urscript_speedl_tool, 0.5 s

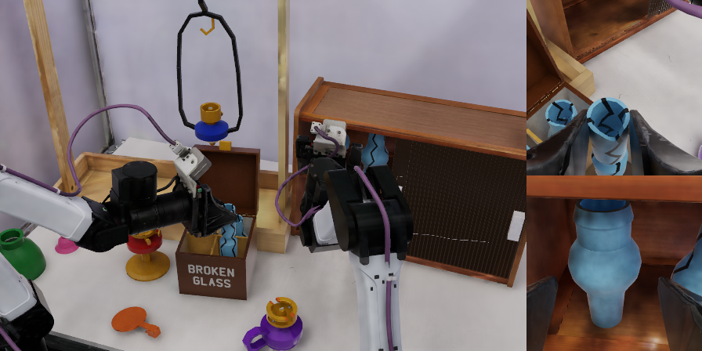R 144 651 1074, 26 -26 93, 96 1 -27, 74. L -71 686 910, 85 11 51, 51 0 -86, 27. Camera 884, 0 55 83, 100 0 0

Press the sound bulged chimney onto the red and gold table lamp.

speedl(in_tool([-0.020, 0.003, 0.039, 0.00, 0.04, 0.01]), a=5) # right
rq_move(34) # right
speedl(in_tool([-0.056, -0.002, 0.005, 0.00, 0.00, 0.01]), a=5) # left
rq_move(214) # left
